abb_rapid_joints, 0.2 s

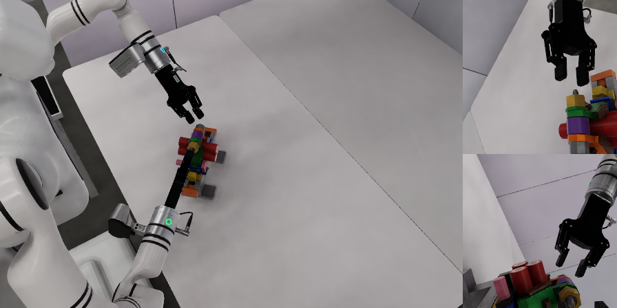R joints 3 103 -162 -63 37 -59 275, 295 -34 164, 71 71 1, 17 -19 97, 33. L joints -25 -107 84 85 108 82 -49, 363 61 181, 20 -73 -65, -50 50 -71, 30. Camera 115 -540 935, 29 50 -82, 86 -51 0
T_ROB_R: MoveAbsJ [2.9,102.9,-162.3,-63.0,37.4,-58.5,274.8], vmax, fine, tool0;
T_ROB_R: g_MoveTo 32.7;
T_ROB_L: MoveAbsJ [-24.7,-107.3,83.9,84.8,108.2,82.1,-49.1], vmax, fine, tool0;
T_ROB_L: g_MoveTo 30.3;

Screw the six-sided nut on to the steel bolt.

T_ROB_R: MoveAbsJ [2.3,97.2,-160.7,-72.3,38.7,-53.9,273.7], vmax, fine, tool0;
T_ROB_R: g_MoveTo 31.7;
T_ROB_L: MoveAbsJ [-24.0,-103.2,81.0,89.0,104.8,86.4,-52.1], vmax, fine, tool0;
T_ROB_L: g_MoveTo 29.5;
